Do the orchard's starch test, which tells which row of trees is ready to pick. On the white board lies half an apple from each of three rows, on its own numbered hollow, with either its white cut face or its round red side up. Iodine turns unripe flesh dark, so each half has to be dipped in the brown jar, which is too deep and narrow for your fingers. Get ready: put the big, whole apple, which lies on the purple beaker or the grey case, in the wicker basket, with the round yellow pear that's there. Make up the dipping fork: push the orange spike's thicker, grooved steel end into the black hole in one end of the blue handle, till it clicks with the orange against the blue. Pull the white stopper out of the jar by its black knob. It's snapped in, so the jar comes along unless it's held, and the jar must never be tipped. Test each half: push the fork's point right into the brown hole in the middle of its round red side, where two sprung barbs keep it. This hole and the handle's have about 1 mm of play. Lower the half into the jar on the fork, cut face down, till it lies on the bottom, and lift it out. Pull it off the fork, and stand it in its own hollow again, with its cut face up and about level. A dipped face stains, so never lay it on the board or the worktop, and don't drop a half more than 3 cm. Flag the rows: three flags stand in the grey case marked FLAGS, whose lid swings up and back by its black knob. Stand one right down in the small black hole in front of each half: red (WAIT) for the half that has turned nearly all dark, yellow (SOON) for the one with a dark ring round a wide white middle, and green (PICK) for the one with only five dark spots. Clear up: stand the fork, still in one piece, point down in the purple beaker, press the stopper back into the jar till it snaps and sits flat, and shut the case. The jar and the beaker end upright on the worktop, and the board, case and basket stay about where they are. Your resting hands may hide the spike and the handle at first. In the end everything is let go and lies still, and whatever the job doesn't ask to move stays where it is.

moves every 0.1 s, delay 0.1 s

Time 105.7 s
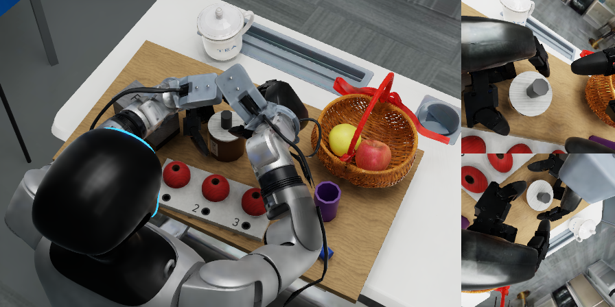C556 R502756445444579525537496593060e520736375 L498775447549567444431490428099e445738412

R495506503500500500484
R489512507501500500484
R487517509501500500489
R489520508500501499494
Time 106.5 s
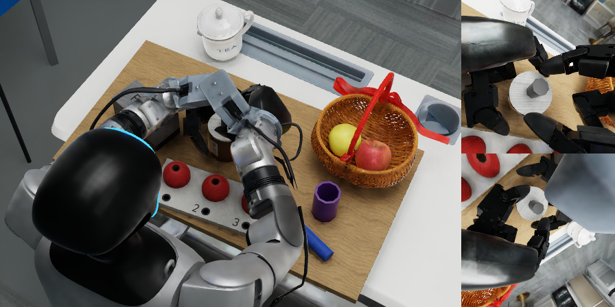C556 R495763449444578527538496593049e514738377 L498775447549567444431490428099e445738412

R500503499
R499502499
R499502499
hold
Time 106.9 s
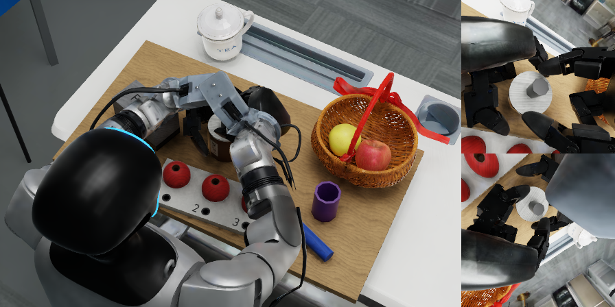C556 R495764449444578527538496592049e514738378 L498775447549567444431490428099e445738412

hold
hold
hold
hold
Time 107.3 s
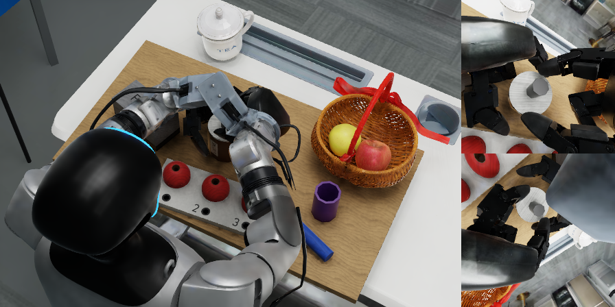C556 R495764448444579526538496593049e514738378 L498775447549567444431490428099e445738412

R500500500500500500460 L500500500500500499460
R500500500500500500460 L500500500500500499460
R500500500500500500471 L500500500500499500462
R500500500500500500486 L500501500500499500476
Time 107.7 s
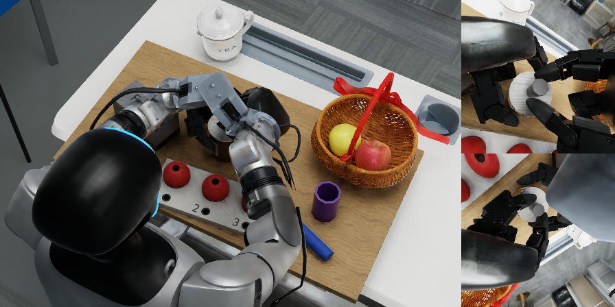C556 R495764448444579526538496593020e514738378 L497776447549567444431490428072e444739412

R500500500500499500490 L501500500500499500486
R500500500500499500490 L500500500500500500486
R500500500500499500490 L500500500500500500486
hold
